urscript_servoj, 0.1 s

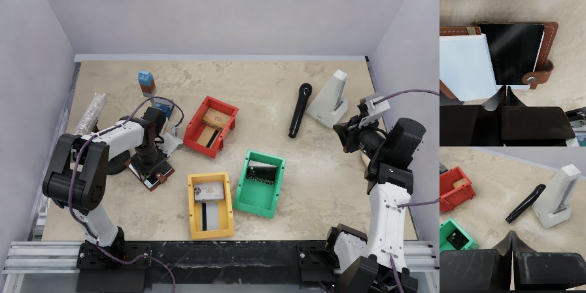R joints -26 50 37 -11 -48 -16, 298 -307 226, 87 41 -28, 42 -91 -1, 0. L joints -18 99 56 -47 -1 26, 242 248 17, 0 1 -100, -70 -72 -1, 0. Camera -163 15 958, 48 0 -88, 0 -100 0
servoj([-0.4454, 0.8662, 0.6483, -0.1996, -0.8309, -0.2862]) # right
rq_move(255) # right
servoj([-0.3092, 1.7277, 0.9706, -0.8248, -0.0150, 0.4552]) # left
rq_move(255) # left

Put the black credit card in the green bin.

servoj([-0.3219, 1.7401, 0.9893, -0.7904, 0.0163, 0.4420]) # left
